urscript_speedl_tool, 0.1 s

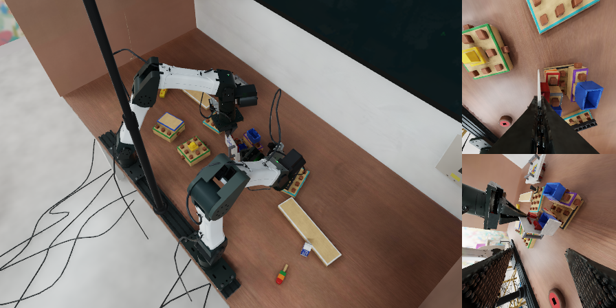R 68 931 650, -43 49 76, 59 79 -17, 82. L -11 949 786, 2 100 1, 91 -2 41, 4. Camera 1070, 0 81 59, 100 0 0

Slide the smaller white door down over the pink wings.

speedl(in_tool([0.000, 0.000, 0.000, 0.00, 0.00, 0.00]), a=5) # right
rq_move(24) # right
speedl(in_tool([0.013, 0.001, 0.010, 0.02, 0.02, 0.00]), a=5) # left
rq_move(255) # left
